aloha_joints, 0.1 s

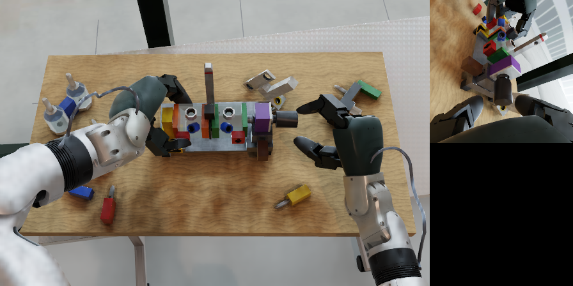R joints -18 -24 10 17 -29 -20 -26, 362 -105 168, 46 83 -33, 60 -2 80, 39, tips -27 53 125, -25 99 122, -53 37 50. L joints -92 52 -109 5 -73 19 32, 368 68 166, 0 -73 -69, 100 -2 2, 53, tips 22 49 121, 24 111 119, 49 35 46. Camera 1 3 803, 46 3 -89, 1 -100 -3
[-1.602, 0.911, -1.894, 0.092, -1.268, 0.328, 0.562, 0.55, 0.022, 0.049, 0.121, 0.024, 0.111, 0.119, 0.049, 0.035, 0.046, -0.322, -0.421, 0.168, 0.303, -0.501, -0.352, -0.452, 0.41, -0.027, 0.053, 0.125, -0.025, 0.099, 0.122, -0.053, 0.037, 0.050]

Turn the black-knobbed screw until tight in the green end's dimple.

[-1.602, 0.911, -1.894, 0.092, -1.268, 0.328, 0.562, 0.09, 0.022, 0.049, 0.121, 0.024, 0.111, 0.119, 0.049, 0.035, 0.046, -0.369, -0.403, 0.194, 0.419, -0.576, -0.447, -0.576, 0.47, -0.027, 0.054, 0.125, -0.025, 0.098, 0.122, -0.053, 0.037, 0.050]
